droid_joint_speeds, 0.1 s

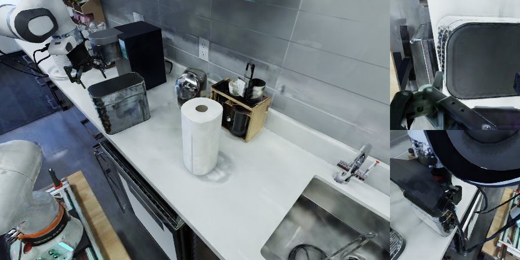R joints -29 -46 61 -127 36 108 109, 353 335 248, 18 -1 -98, 98 -6 18, 88. Camera 163 -527 698, 48 56 -68, 76 -65 0

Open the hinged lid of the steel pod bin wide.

[-0.01, 0.01, 0.09, -0.09, 0.05, 0.13, -0.01, 0.00]
